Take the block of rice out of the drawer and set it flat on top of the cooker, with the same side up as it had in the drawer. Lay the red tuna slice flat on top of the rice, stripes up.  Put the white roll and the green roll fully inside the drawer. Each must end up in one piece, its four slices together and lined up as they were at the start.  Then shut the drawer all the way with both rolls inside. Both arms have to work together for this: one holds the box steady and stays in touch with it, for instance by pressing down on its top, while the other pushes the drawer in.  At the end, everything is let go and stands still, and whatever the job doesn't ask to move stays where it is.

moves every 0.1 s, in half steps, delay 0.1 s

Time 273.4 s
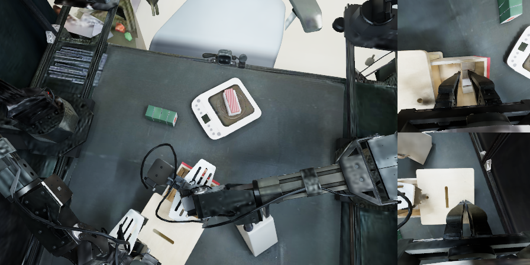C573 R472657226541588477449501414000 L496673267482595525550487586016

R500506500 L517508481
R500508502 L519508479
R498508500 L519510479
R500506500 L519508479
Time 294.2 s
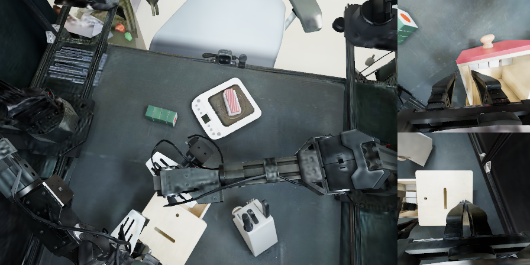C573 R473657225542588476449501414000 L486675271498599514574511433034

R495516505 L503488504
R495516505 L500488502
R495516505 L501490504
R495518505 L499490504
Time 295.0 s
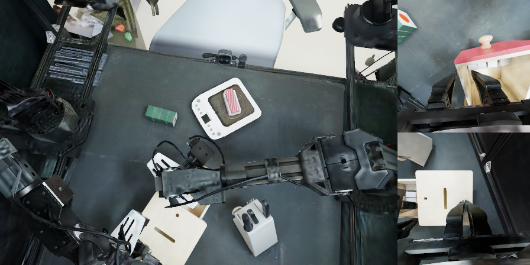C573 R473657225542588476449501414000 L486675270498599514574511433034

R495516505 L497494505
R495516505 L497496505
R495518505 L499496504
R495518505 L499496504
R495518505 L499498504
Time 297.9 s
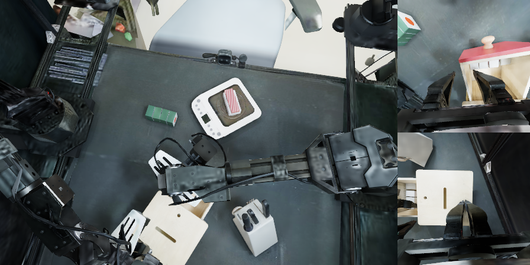C573 R474657225542587476449501414000 L487672271495599514573513433044

R491518505 L507506503
R491518505 L505506503
R491518505 L502502502
R491518505 L502502502
R491518505 L502502502
R491518505
R491518505
R491518505
R491518505
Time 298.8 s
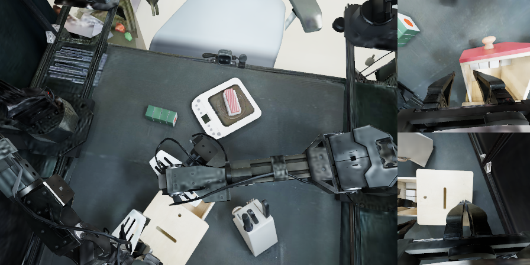C573 R474657225542587475449501414000 L488673271497599514573512433045

R491518505
R491518505
R491518505 L498502500
R490518503 L496504499
R490518503 L493504495
R490518503 L491504493
R490518503 L488504490
R490518503 L488502486
R491518505 L488490486
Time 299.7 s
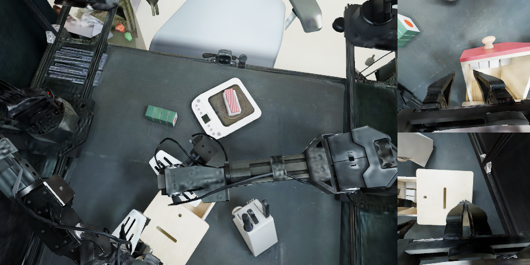C573 R474657225542587475449501414000 L488673271498599514573511433045

R490518503 L488480488
R488518504 L490480489505496507500
R490518503 L491484491512494512500
R490516503 L493480497521492521507
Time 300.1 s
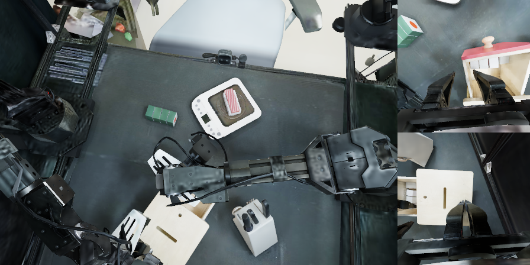C573 R474657225542587475449501414000 L488670271498599517573513433045

R490518503 L498474500526490526507
R490518503 L497472507531490532508
R491518505 L500478510535488531505
R489518506 L500482516537488531507
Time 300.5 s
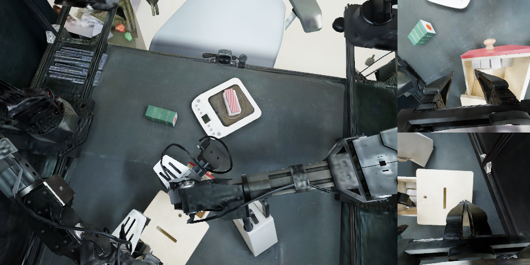C573 R474657225542587475449501414000 L488667272482593532572534440054

R490518503 L501484518537488529500
R490518503 L498486500528488526505
R490518503 L495484479519484521500
R490518503 L492492475512486514500
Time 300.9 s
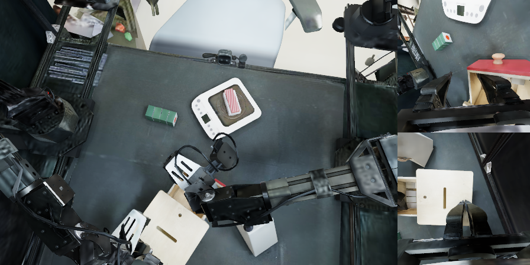C573 R474657225542587475449501414000 L489664280468581550567556451061

R490518503 L493502479505490507500
R490518503 L493506481501492504500
R490518503 L493504483500494502500
R489518506 L493504483
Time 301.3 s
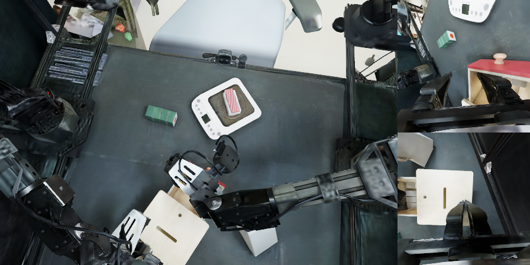C573 R474657225542587475449501414000 L489663279463577553565561456062

R490518503 L493504483
R490518503 L496508484
R490518503 L496508484
R490518503 L496506484
R490518503 L496508484
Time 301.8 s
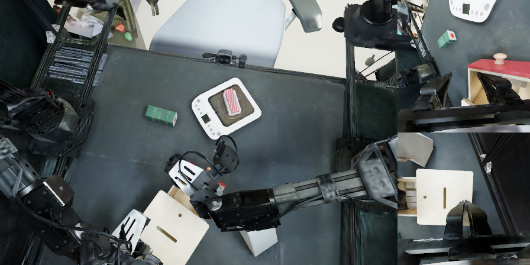C573 R474657225542587475449501414000 L489663279463576553566562457062

R490518503 L496506484
R490518503 L498506488
R490518503 L498504490
R490518503 L499504492
R490518503 L499504496
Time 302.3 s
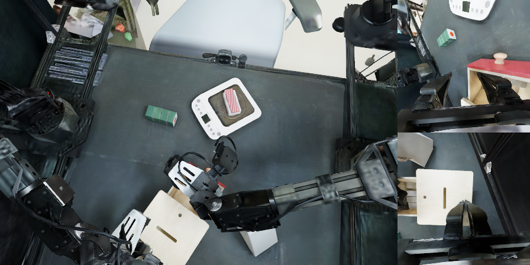C573 R474657225542587475449501414000 L488664278462577552566562457062

R490518503 L499500494
R490518503 L499498496
R491518505 L499496496
R490518503 L498496498
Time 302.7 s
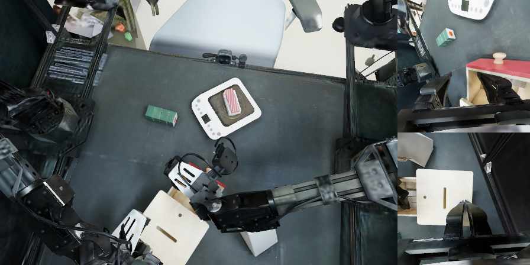C573 R474657225542587475449501414000 L489664278462577552566561457062

R490518503
R490518503 L498496500
R490518503
R490518503
R490518503
R490518503
R491518505
R489518506 L505484493493498495500
R490518503 L510472484488496488500
R490518503 L516466475481492481488
R490518503 L520460471476490477488
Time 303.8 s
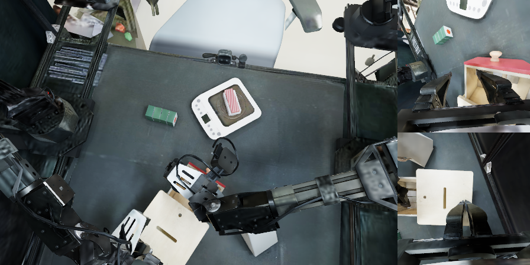C573 R474657225542587475449501414000 L490664275466581548572555457060

R490518503 L522462474474488474481
R490518503 L523468476473488472487
R489518506 L519474477474486474482
R490518503 L519482477474484474488
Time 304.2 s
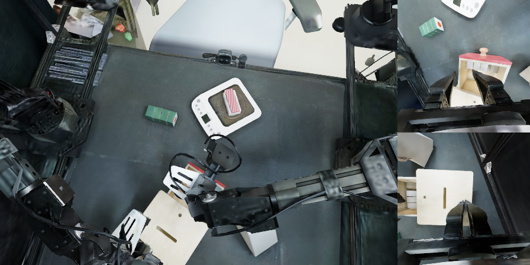C573 R474657225542587475449501414000 L494660269479592533585534459037

R490518503 L519496479473484472484
R490518503 L519506481473482470490
R490518503 L518512483473482472486
R490518503 L516512483473482472490
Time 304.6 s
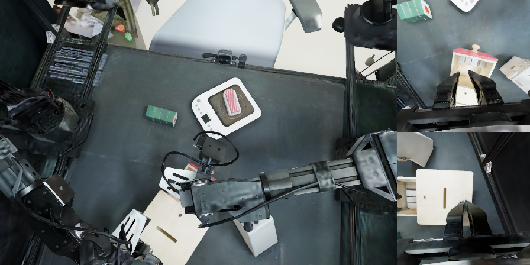C573 R474657225542587475449501414000 L498659264493598517594512468018

R490518503 L514514484476482473490
R490518503 L515516481476482473495
R491518505 L512522484481488481492
R490518503 L511526490488494488500
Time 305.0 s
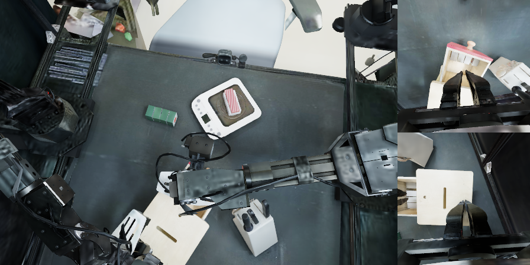C573 R474657225542587475449501414000 L501662260509600503598492481002

R490518503 L505524493493498493500
R490518503 L504522497495500495500
R491518505 L502520498
R490518503 L502518500
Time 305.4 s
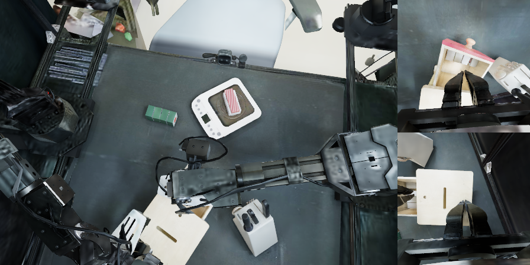C573 R474657225542587475449501414000 L502666259513599499598487485000

R490518503 L504520499
R490518503 L506522499
R490518503 L506522499
R490518503 L508518499
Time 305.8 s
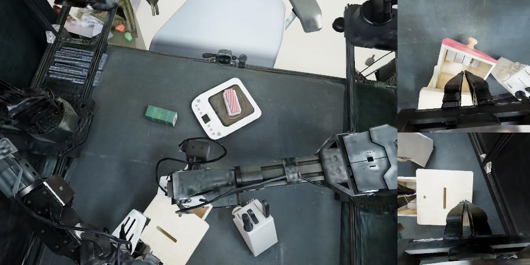C573 R474657225542587475449501414000 L501668258513599499598487485000

R489518506 L508512501
R490518503 L508510501
R490518503 L506508501
R490518503 L506506499
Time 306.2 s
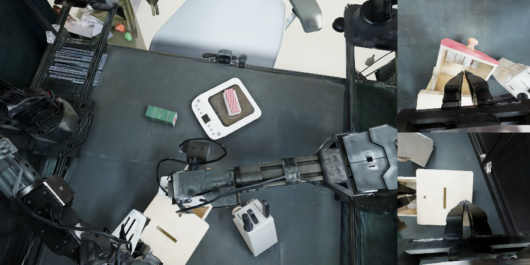C573 R474657225542587475449501414000 L502670258513599499598487485000

R490518503 L504504499
R490518503 L504502499
R490518503
R490518503
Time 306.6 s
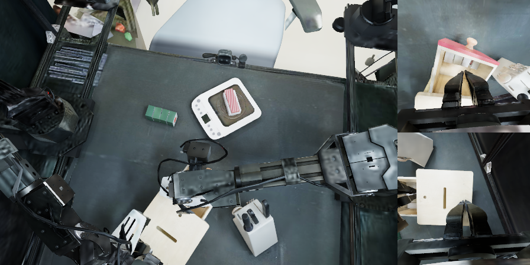C573 R474657225542587475449501414000 L502671258514599498598486484000

R490518503
R491518505
R490516503
R488518504
R488518504
R490518503
R490518503
R490518503
R490518503 L496506501
R490516503 L496514503
R490518503 L496514501
R490518503 L499518504
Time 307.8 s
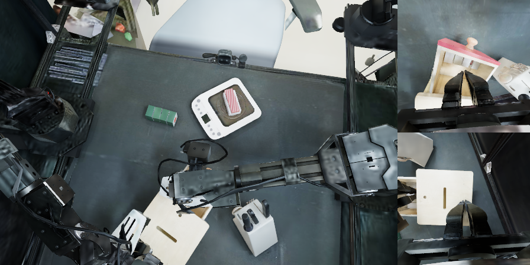C573 R474657225542587475449501414000 L502671258513599498598487484000

R490518503 L501522506
R490518503 L503520510
R490518503 L506516511
R490518503 L506512511
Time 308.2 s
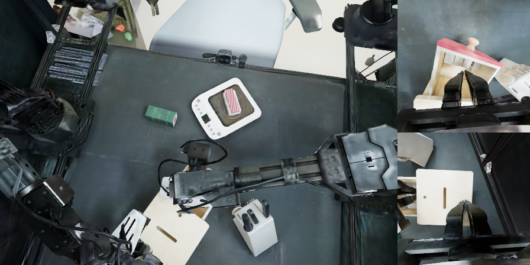C573 R474657225542587475449501414000 L502672258513599498598487484000

R490518503 L506508513
R489518506 L505504509
R490518503 L505500509
R490518503 L504498512
